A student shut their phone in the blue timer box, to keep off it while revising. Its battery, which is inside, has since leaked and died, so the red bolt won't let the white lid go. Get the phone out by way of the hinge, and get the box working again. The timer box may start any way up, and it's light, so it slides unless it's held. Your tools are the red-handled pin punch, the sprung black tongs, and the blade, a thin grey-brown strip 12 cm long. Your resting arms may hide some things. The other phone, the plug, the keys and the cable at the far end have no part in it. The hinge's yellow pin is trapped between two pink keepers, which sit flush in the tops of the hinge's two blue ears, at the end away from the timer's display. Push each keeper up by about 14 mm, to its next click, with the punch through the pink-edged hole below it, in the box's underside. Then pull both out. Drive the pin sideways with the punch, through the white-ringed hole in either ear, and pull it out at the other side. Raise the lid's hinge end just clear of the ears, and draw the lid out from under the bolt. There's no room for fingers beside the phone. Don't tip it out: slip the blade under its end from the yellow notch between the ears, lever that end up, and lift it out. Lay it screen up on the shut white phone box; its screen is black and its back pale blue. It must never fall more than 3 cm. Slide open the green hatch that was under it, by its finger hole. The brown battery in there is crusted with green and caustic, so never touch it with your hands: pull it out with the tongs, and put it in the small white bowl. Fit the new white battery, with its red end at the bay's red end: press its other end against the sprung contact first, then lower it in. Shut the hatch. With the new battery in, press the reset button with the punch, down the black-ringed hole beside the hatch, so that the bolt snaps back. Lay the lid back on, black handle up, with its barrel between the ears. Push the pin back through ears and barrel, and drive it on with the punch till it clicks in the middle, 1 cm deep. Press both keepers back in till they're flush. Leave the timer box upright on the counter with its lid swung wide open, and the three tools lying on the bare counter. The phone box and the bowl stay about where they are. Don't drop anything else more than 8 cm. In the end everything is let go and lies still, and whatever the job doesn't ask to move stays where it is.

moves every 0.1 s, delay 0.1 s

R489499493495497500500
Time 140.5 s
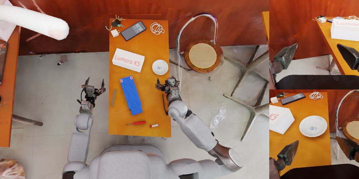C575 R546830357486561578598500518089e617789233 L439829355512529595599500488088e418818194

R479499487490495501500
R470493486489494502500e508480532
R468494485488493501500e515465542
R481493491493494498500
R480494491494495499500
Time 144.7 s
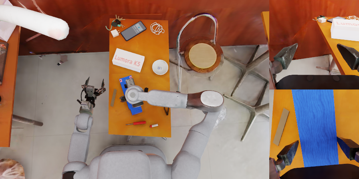C575 R495838326494598517595500533089e588747298 L439829355512529595599500488088e418818194

R494499501
R498503498
hold
Re502509498
R500503501
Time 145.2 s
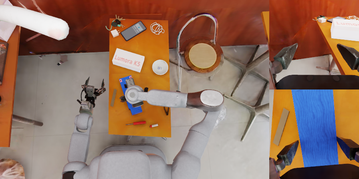C575 R494838326492598518594502533089e587745299 L439829355512529595599500488088e418818194

R500506501e498493502
R501505501e498487503
R503504502500499499500
R501506502
R501505502
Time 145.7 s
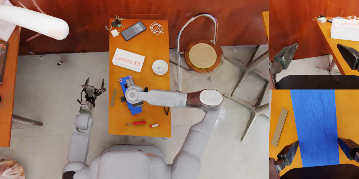C575 R494840327492598517594502533089e587744299 L439829355512529595599500488088e418818194

R501504499
R500503499e498494502
R500502499500499500460e498493502
R501500501500499499460
R501500500500500500460
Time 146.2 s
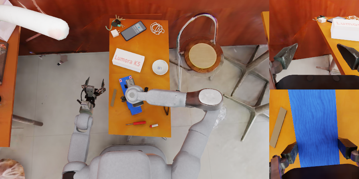C575 R494842326492598517594502534081e586743299 L439829355512529595599500488088e418818194

R501500501500500500460
R501500500500500500460
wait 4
R500489501502498500490
R500479501504496501490
R498477502510491502490
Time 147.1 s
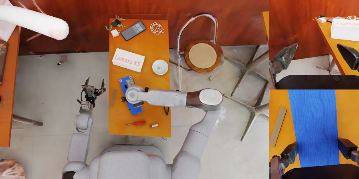C575 R495839326492598518593501536081e589742298 L439829355512529595599500488088e417818194

R497480504514488504490 Le488497502
R497484499514486504490 Le486496502
R499486497513486503490
R498486497513486503490e517489489
R498486498513486503490e516487489
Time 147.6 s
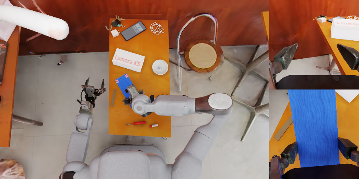C575 R494832327478590538582495557081e597740293 L439829355512529595599500488088e414817195

R500485500514486502490
R500485500514487502490 Le491497502
R499486499513487501490 Le490497502
R499486499512486501490e515488487
R499485500513486501490e515485486
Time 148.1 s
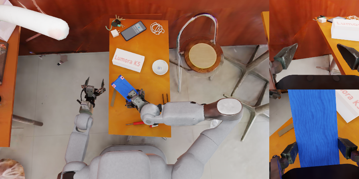C575 R493826327464578551564482574081e606736286 L439829355512529595599500488088e412816195

R500483503514486501490
R499484502513486501490
R499484502513487500490
R498484503514487500490
R497483503514487501490
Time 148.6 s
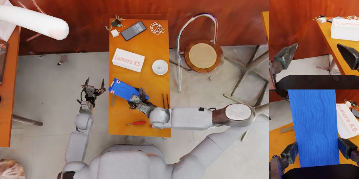C575 R492819328449565557543462582081e613732279 L439829355512529595599500488088e411816195

R498484503513487501490
R498483504513487500490 Le494498501
R498483507514487500490 Le493498501
R498483509515487500490
R497485508514487500490
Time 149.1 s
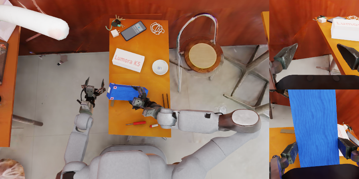C575 R490813328435553555524445580081e618729273 L439829355512529595599500488088e410816195

R496485509514487500490
R496485511515488501490 L505499494497503494500
R495487512514488501490 L509497488494506487500
R494491511514487501490 L507495486494507485500
R492492513515487501490 L507496486494507485500e486492495
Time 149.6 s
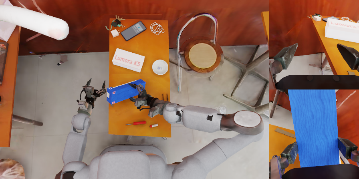C575 R487808331421538548503425566082e619728272 L444828351524532592597483480088e408815194

R492495513514488501490 L507498486493507486500e483491496
R492496512514487502490 L508498485493507486500
R492498512514487502490 L508497485493507485500
R493500513514487502490 L507499486493507485500e481489499
R493501512514487503490e489514515 L506499487493507485500e474486501
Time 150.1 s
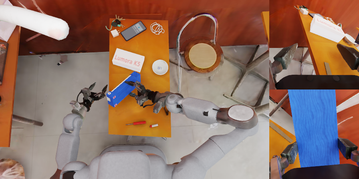C575 R484808334410527535492412546082e615730277 L449826344544533584585456472088e403812192

R492501512514487503490e488516515 L508501485492508486500
R493501511514488504490 L508501485492508486500
R493501511514488505490 L507500486493507485500e479487503
R494503509513487505490 L507499487493507485500e474483504
R495504509513487504490 L509503485492508486500
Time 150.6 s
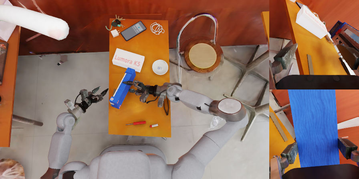C575 R481813336402515514488402518082e606738286 L455824336566525571561428468088e392805194

R496503509513487505490 L510502486492507485500
R496503508513487505490 L509500487493507485500e482488508
R496504508512487505490 L510500487493507485500e477484511
R496503507512487506490 L510503486492508486500
R496503507512487506490 L513502486492508484500
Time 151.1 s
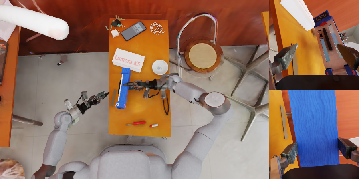C575 R481818336401508490493401493082e595747294 L461823328581512557533410472088e384800198

R497504507512487506490e463517519 L511500488493507484500e490494514
R496500508507493504490e475509512 L512500489493507485500e487492517
R496498506 L511503490493507488500
R498494502 L509501494495505491500
R498494502 L507500498497503495500e491493512
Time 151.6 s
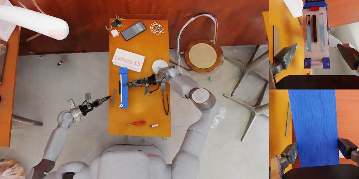C575 R480820337402506479498402482082e585752299 L466822324588497547508403479088e382799203

R498493502 L508499500499501497500e486489513
R498493502 L508501499499501499500
R498493502 L509501498499502498500
R498493502 L508499499e492493511
R498493502 L508499500499501498500e489489513
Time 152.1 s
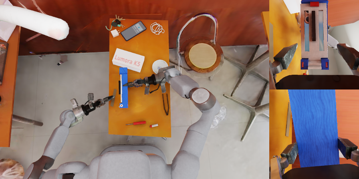C575 R480820337402506479498402482082e585752299 L470821324589493546502402481088e379797208

R498493502 L506500498
R498495502 L503500498
R499496501 Le496496503
R499497501 Le497496503
R499498501
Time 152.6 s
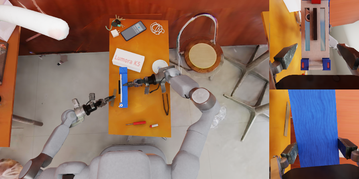C575 R480819337402505479499402482082e585752299 L472822323589493545501402482088e376794211

R499498501
R499498500
R499498500
R499498501
R499488501
R499479501
R500486501
R500499501
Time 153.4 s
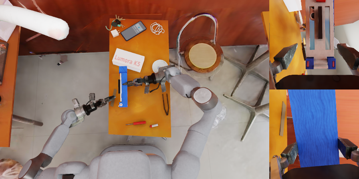C575 R480815338402504479499402482082e586749299 L472821323589493545501402482088e375794211

R500508500500500499490
R500509500
R500509500
R500509499
R500506499
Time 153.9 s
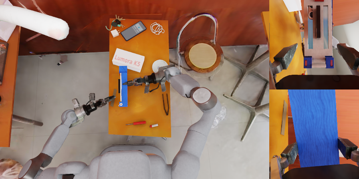C575 R480818338402505479499402482082e585750299 L472821323589493545501402482088e375794211

R500503499
hold
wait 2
L509498505
L518497510
L517495509e498499517
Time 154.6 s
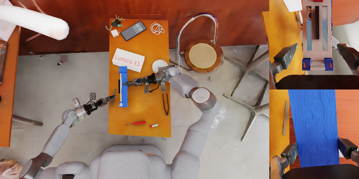C575 R480818338402505479499402482082e585751299 L474821325589493545501402482088e376795212

L511497506e493492517
L509501503
L510501503
L510500505
L510499505e497496514
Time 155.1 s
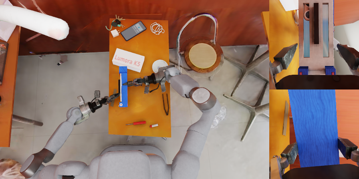C575 R480818338402505479499402482082e585751299 L480820328589493545501402482088e376795218

L510499506e496494516
L510501504
L508500504
L507500504
L506500504e499497510
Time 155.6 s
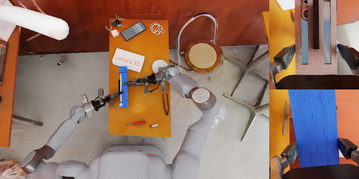C575 R480818338402505479499402482082e585751299 L485820330589493544501402482088e376795223

L506500504e498496511
L506501503
L504501503
L503501502
L501501502500500501460
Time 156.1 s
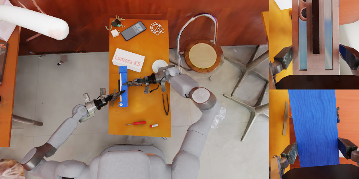C575 R480818338402505479499402482082e585751299 L488819331589492544501402482088e376794225

L500501501500500501460e498497504
L500499501500500500460
L500499500500500500460
L500499500500500500460
L500500500
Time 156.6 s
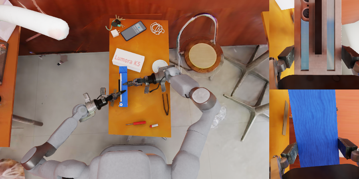C575 R480818338402505479499402482082e585751299 L488820331589493545501402482081e376794226

L500499500
L500499501
L500499501
R500500500500500499514 L500499500
R500500500500500499507
R501500500500500500506 L500500500
hold
L499498501
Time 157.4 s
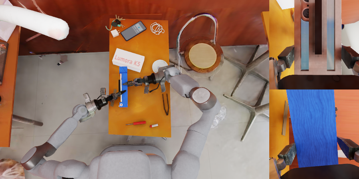C575 R480818338402505479499402482088e585751299 L488820331589494544502402482081e376794226

L499498501
L499497501
R504503501 L499497501
R508504502 L499498501
R512504503 L499497501
R514503503 L499497502
R514503502 L499497502
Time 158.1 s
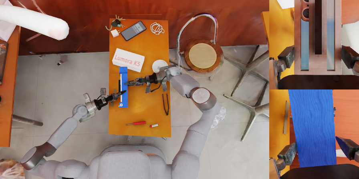C575 R483818339402504479500402482088e585751299 L488821331589494544502402483081e376794226

R509503501 L499497502
R507503501 L499496502
R508502500 L499496502
R509502501 L499496502
R509502501 L499496502
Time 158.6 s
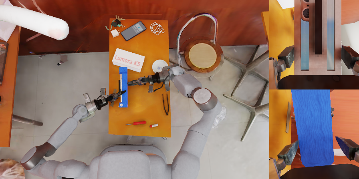C575 R487818340402504479500402482088e586751298 L488821331589494544502402483081e375794226

R509504501 L500496501
R507504500 L500495501
R504504500 L500495501
R502504498 L500496501
R501504498 L500496501
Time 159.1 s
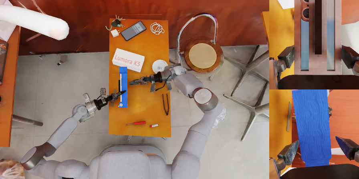C575 R489818341402504479500402482088e587751298 L488821331589494544502402483081e375794226

R501503499 L500496501
R501503499 L500496501
R501503499 L500496501
R501503499 L500496501
R500503498 L500496501
R500503498 L500497501
R500503499
R500503498
R500503498
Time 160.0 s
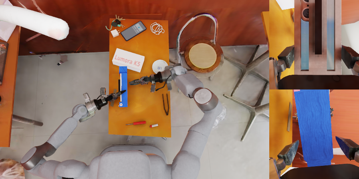C575 R489818341402504479499402482088e587751298 L488820331589494544502402482081e375794226

R500503498
R500503498
R500503498
R500502499
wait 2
R507502495498501498500
R513504490497503496500
R513502489495508492500
R508501488492510489500
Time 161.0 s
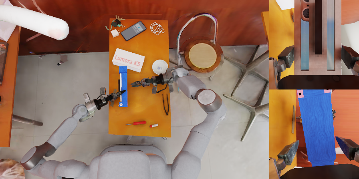C575 R493821338402512485490401486088e593746294 L488820331589494544502402482081e375794226

R505497484490510490492
R504498483491511490492
R504499482491511490488e520466483
R504498482490511491492e515466485
R504500481490511490489
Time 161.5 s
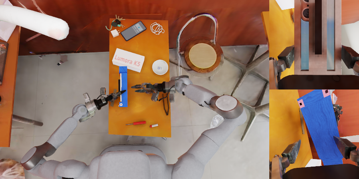C575 R495823333404529501471404505078e606734286 L488820331589494544502402482081e375794226

R505501482490511491492
R503500481489512492488
R503501481489512492491
R503500479489512494487
R503501480488512495491
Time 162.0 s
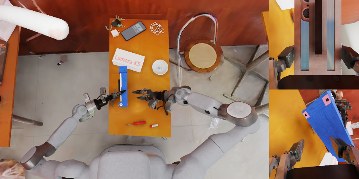C575 R499825324414548516459415535060e614722276 L488820331589494544502402482081e375794226

R504502477487512496486
R504502477487512497490
R504503476486512498485
R504504477486511499489
R504504476485510501488
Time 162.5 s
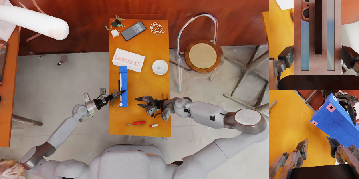C575 R502828314421558521466430563040e619720269 L488820331589494544502402482081e375794226

R505504476485510501492e511506483
R505505477484509501495e511506484
R504504477483508503500
R505505478483506502500
R505505478483505501500
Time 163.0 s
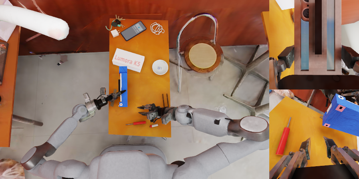C575 R505832301423562514478454586032e623721263 L488820331589494544502402482081e375794226

R504504480483505500500
R504505481482504500500
R503503490490502500500
R504504493492501499500e500501500
R503504489488502498500
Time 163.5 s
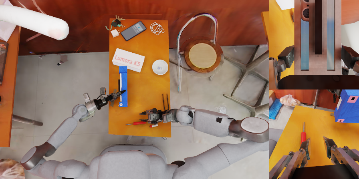C575 R507834292424565502483478596032e623721262 L488820332589494544502402482081e375794226

R503504492489502498500
R501504494492501499500
R501504497495500499500
R501505496495500498500
R500505496495501498500
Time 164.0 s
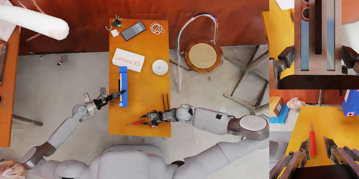C575 R508836288426567493485494599032e622720265 L488820332589494544502402482081e375794226

R500504495495500499500
R500504495495500499500
R500502500
hold
hold
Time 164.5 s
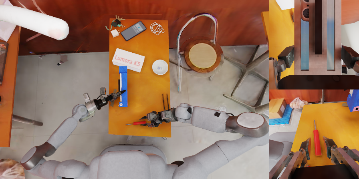C575 R508837286427567489485500599032e620720268 L488820332589494544502402482081e375794226

hold
R497508500
R494514498
R495512496
R495509498
R494508500
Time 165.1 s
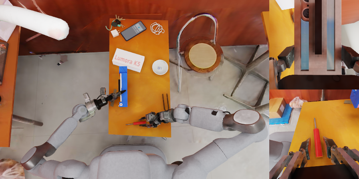C575 R506842286427568490486500599032e618722271 L488820332589494544502402482081e375794226

R494507499
R495506499
R495506500
R495506500
R497505500
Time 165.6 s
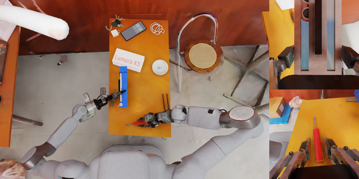C575 R503845285427568489486500599032e616724275 L488820332589494544502402482081e375794226

R498503500
R498502501
R498501501500499500468
R499500501500499500468
R500500501500500500478
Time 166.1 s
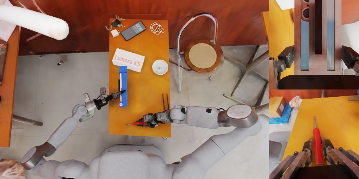C575 R503846285427568489485500599015e615725276 L488820332589494544502402482081e375794226

R500499500500500500485
R499499500500500500485
R499500500500500500485
hold
R500499500e503502497
R500499501e503502497
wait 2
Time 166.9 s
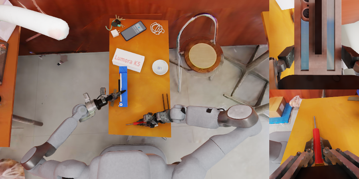C575 R503846285427568489485500599016e615725275 L488820332589494544502402482081e375794226

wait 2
R502488504499501500490
R504475507
R508464520496503501490
R513460529493505501490
R518461542494506499490
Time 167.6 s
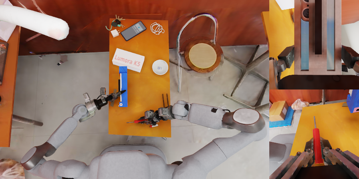C575 R506834290427567485488509599016e618720270 L488820332589494544502402482081e375794226

R519462545494506499490
R515466542495505500490e503494492
R511470537495505500490e502497496
R500478526497503500490
R492486518
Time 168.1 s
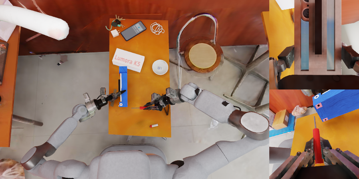C575 R512818308426566484497520598016e619715266 L488820332589494544502402482081e375794226

R492494507
R497498503
hold
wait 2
R497500500
R494500500
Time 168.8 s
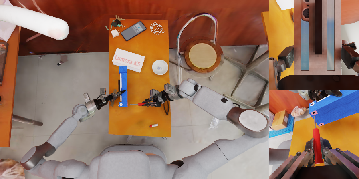C575 R509817310426566484496520598016e618714268 L488820332589494544502402482081e375794226

R492500499
R492500498
R495500498
R497500498
R499500498
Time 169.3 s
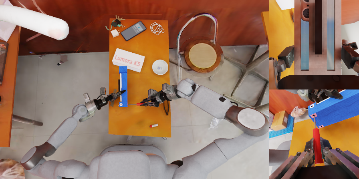C575 R507817310426566484497520598016e617714270 L488820332589494544502402482081e375794226

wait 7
R499500500
hold
R498500500
R498499500
R497499500
R497499500
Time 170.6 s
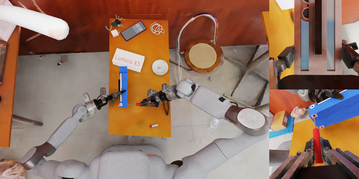C575 R506817309426566484497520598016e616714270 L488820332589494544502402482081e375794226

R497499499
R498500499
R498500500
R497500500
R496499500
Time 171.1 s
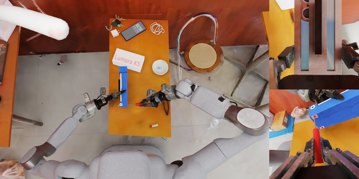C575 R506817309426566484497520598016e616714271 L488820332589494544502402482081e375794226

R496499500
R497500500
hold
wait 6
R494500500
R489500500
